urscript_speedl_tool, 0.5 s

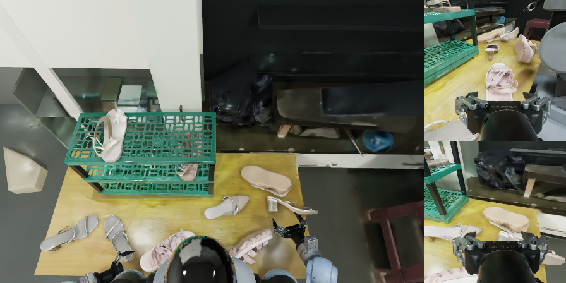R 323 1143 274, -20 57 79, 97 -1 25, 103. L -308 1232 91, 74 53 42, 49 0 -87, 103. Camera 1361, 1 87 49, 100 -1 0

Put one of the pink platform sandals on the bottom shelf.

speedl(in_tool([0.000, 0.000, 0.000, 0.00, 0.00, 0.00]), a=5) # right
rq_move(0) # right
speedl(in_tool([-0.045, 0.000, 0.113, -0.01, 0.00, 0.01]), a=5) # left
rq_move(0) # left
